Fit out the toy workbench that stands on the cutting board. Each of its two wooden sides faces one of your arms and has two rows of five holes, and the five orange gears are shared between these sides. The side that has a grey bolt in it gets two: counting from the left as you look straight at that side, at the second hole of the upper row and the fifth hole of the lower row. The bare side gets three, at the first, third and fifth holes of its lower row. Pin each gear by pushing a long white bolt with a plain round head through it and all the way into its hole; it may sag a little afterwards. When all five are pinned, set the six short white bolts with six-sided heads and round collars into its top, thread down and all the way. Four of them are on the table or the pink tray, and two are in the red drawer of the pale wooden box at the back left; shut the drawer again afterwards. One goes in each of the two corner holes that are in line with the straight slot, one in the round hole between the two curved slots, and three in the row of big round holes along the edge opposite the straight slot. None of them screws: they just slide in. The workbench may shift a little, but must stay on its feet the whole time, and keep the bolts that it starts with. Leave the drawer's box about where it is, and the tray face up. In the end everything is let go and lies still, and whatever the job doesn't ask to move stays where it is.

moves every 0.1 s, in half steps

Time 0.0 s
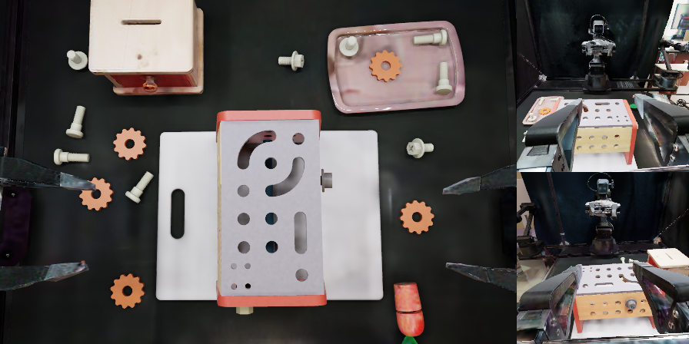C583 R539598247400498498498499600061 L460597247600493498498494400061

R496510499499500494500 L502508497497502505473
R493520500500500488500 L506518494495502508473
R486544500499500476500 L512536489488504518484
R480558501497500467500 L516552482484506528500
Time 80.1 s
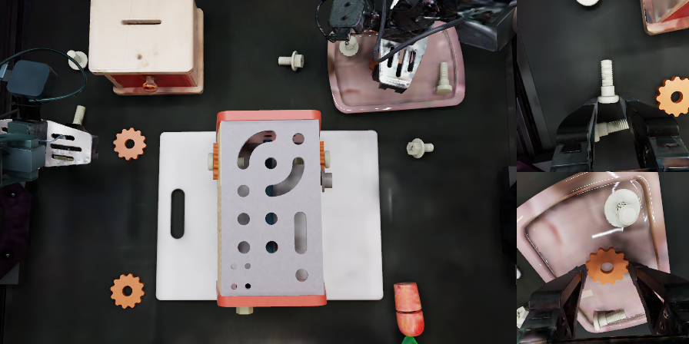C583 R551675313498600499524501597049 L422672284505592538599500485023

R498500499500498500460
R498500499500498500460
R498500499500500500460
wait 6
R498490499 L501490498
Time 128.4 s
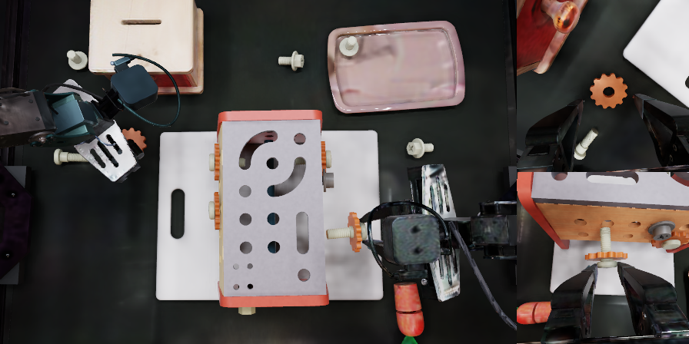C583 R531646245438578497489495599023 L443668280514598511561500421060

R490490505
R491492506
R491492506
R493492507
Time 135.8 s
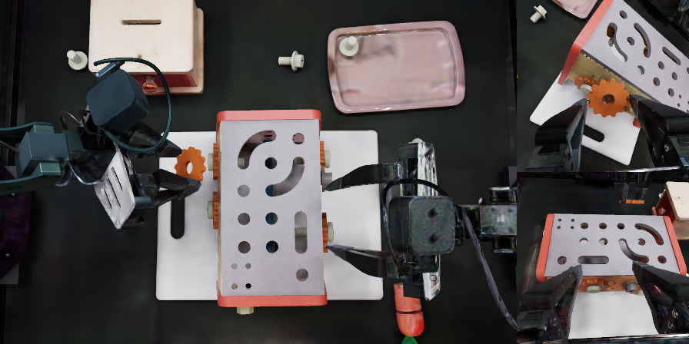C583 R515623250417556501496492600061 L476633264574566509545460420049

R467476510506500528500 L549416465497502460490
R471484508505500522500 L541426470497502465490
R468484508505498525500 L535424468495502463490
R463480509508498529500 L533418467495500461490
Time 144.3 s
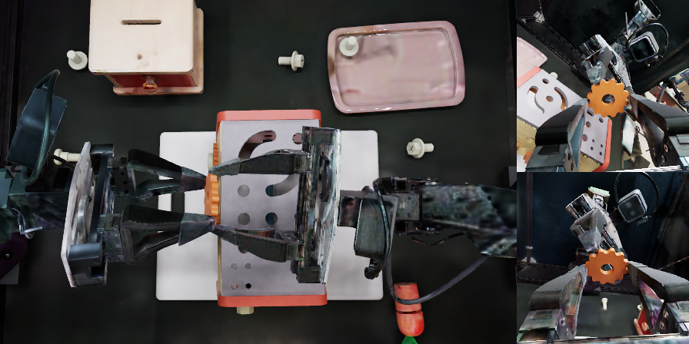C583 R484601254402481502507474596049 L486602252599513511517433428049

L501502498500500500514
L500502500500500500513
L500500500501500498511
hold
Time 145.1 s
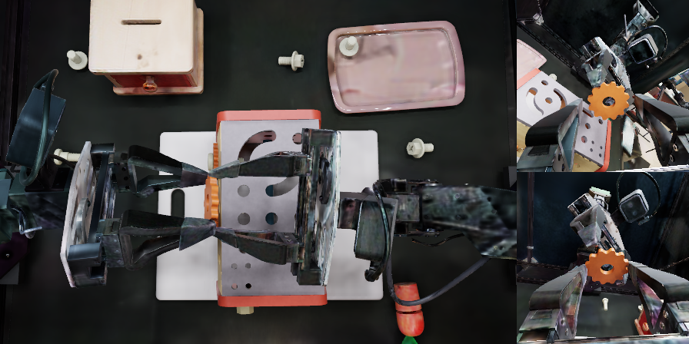C583 R484601253402481501506474596049 L486601253599512511516433428060

R499500504 L500504500
R501500506 L487502498
L474498500
L458500506504500505500
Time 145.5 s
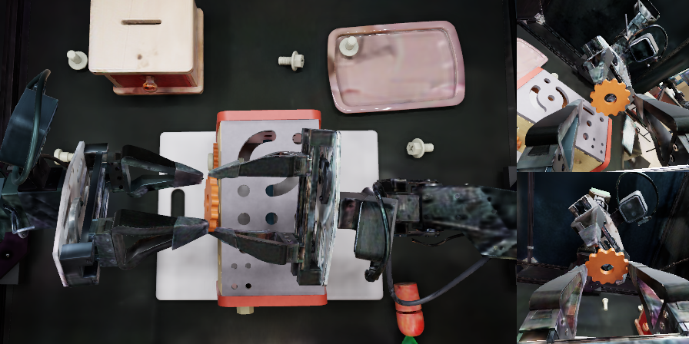C583 R484601253402481501506474596049 L485601253599512511517433428060

L449508512508498510500
L457528529517498518500
L467546548520496525500
L474560559523496531500
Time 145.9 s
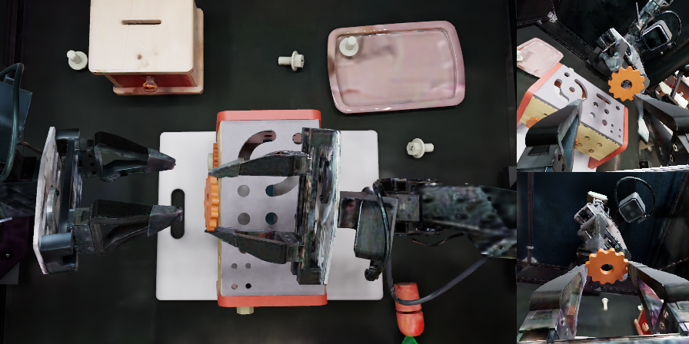C583 R484601253402481501506474596049 L477606258597522513524444421060

L476562559526498534500
L481546540518500524500
L478548541517500525500
L473554545518502531500
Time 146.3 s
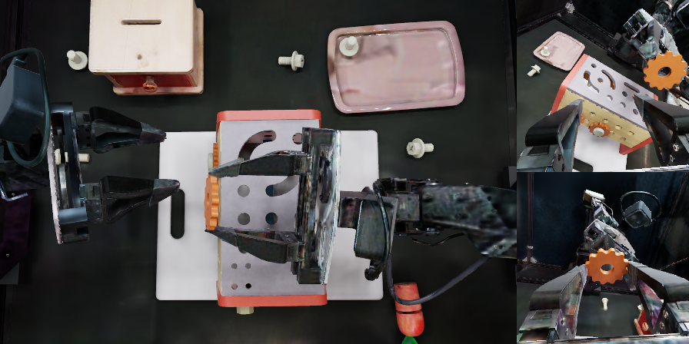C583 R485601253402481501506474596049 L473615265592535517532459415060

L476546541514502526500
L471546541514504526482
L466550542515506529482
L469542537508502524489
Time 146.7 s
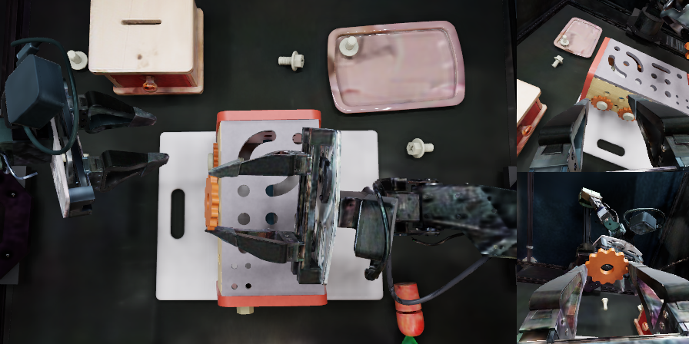C583 R485601253402481501506474596049 L468623273586548519535474410044

L463544535507502526500
L454548534509508530500
L457542534509506527500
L452544531506506528500
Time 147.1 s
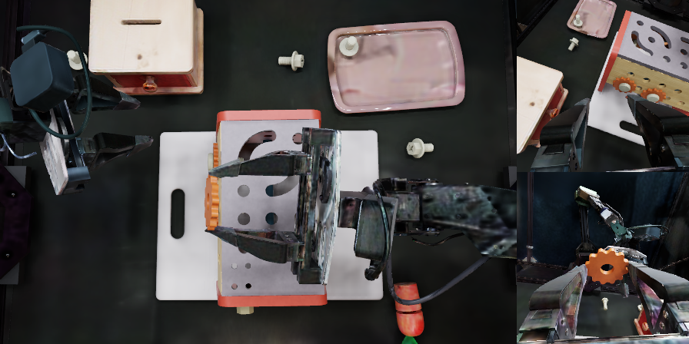C583 R485601253402481501506474596049 L461630279578560520534486407043

L447546527505510529500
L449542527504508527500
L441544524501508527500
L437544516499512528500
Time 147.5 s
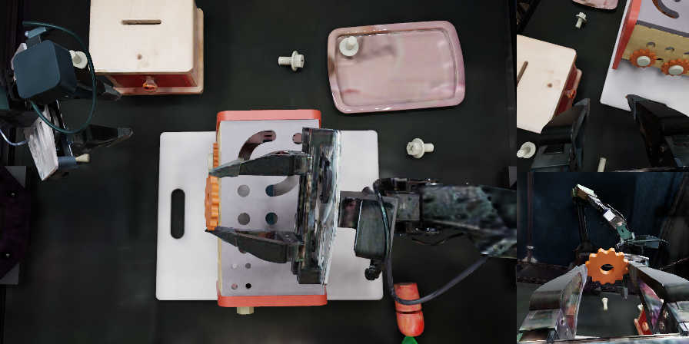C583 R485601253402481501506474596049 L452637283568571517529496404043

L438542515497512527500
L436542511494512527500
L430542505493514526500
L431540503491514525500
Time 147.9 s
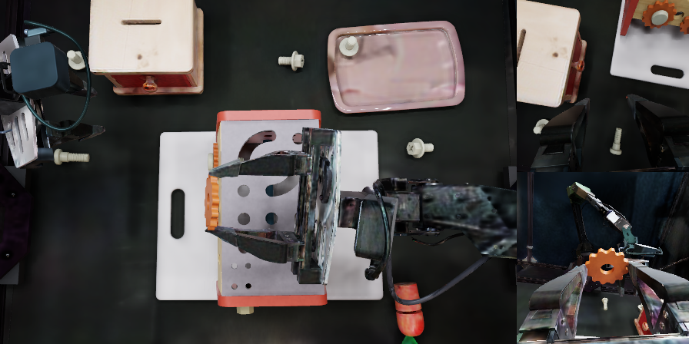C583 R485601253402481501506474596049 L442643286558581512521499402043

L428540496488514523500
L427540488484516521500
L424540484482514520500
L424540477479514517500
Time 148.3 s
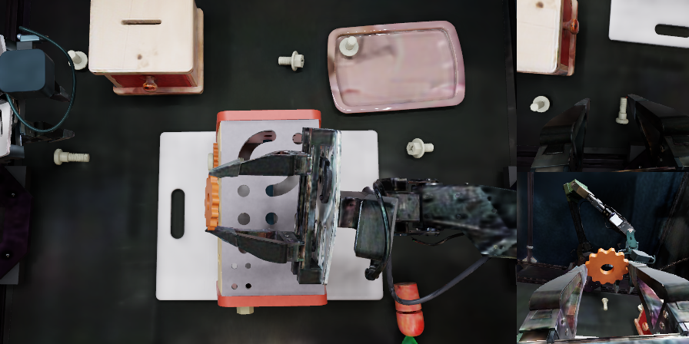C583 R485601253402481501506474596049 L428650285546589500510495401043

L430538469477516514500
L437532469479514510500
L454524475483508508500
L467522474483506504500
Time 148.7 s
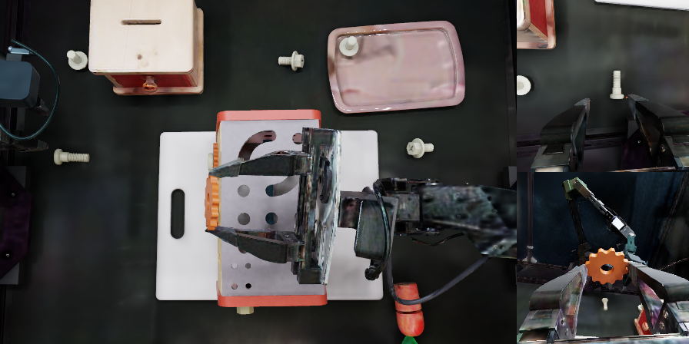C583 R485601253402481501506474596049 L418655282539591490503487401043

L474522474484506502500
L479522474486504500500
L485518476486502500500
L487514480488502500500
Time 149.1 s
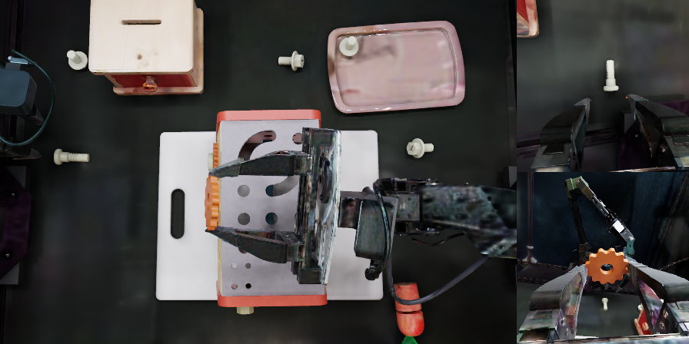C583 R485601253402481501506474596049 L414659279537591482499481402043

L490512482489502498500
L495514482491502499500
L498514484493500500500
L501514484494500498500
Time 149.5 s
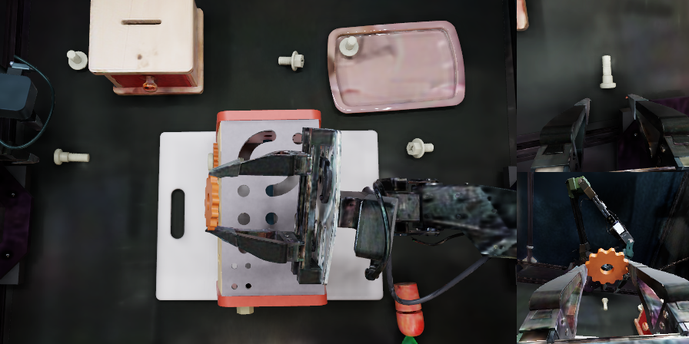C583 R485601253402481501506474596049 L413661278537591479498478402043

L502512487
L503506488
L504502491
L503500492
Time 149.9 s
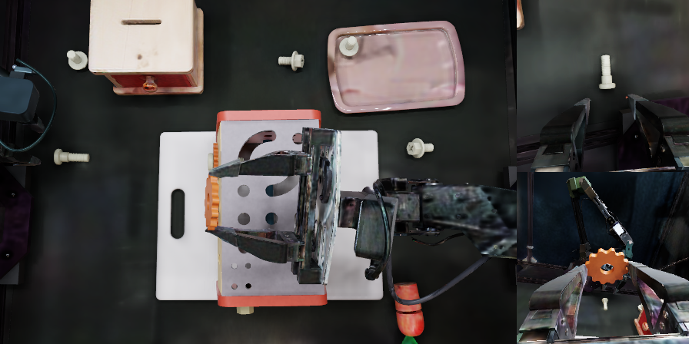C583 R485601253402481501506474596049 L413662277537591479498478402043

L503500492
L501500491
L500500493
L501500496
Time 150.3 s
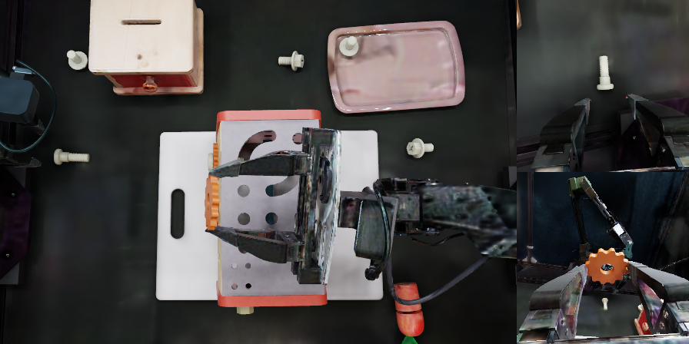C583 R485601253402481501506474596049 L413662277537590478498477403043

hold
hold
hold
L499506497
L499510497499498497500
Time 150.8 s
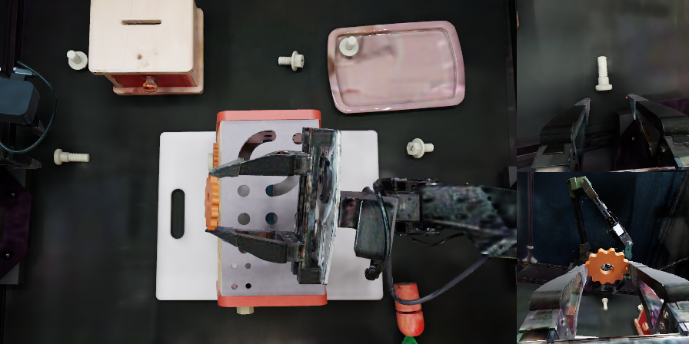C583 R485601253402481501506474596049 L413663276538590477498476403043

L501522496
L503528495
L504524498501498498500
L505520496
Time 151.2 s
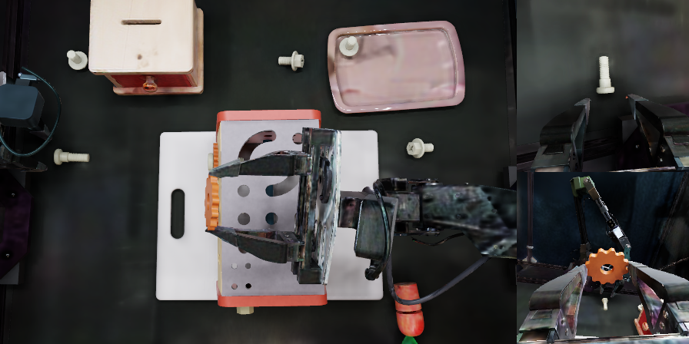C583 R485601253402481501506474596049 L413667275539589478499476403043

L507518497
L507516497
L507516497
L506514494
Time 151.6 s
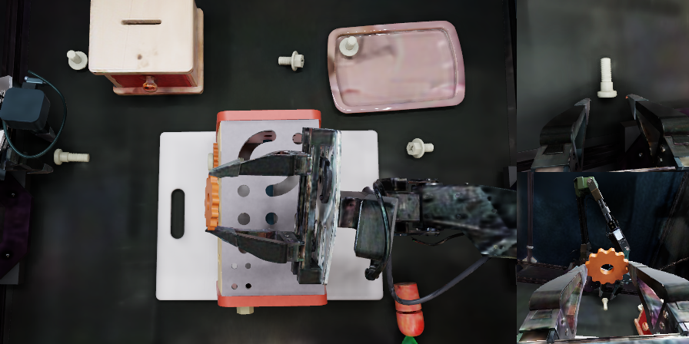C583 R485601253402481501506474596049 L414670275540589478500476403043

L505514496
L505514496
L503510495
L502504497
